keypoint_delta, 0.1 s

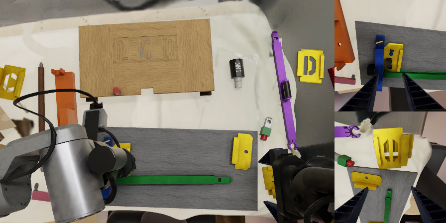R 238 675 -93, -9 100 0, 10 1 -99, 88. L -103 690 -54, 6 100 0, 99 -6 11, 50. Camera 749, 3 100 10, 100 -3 0

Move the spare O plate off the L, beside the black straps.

R523494500515501505520500497 L501500500497501519498500480
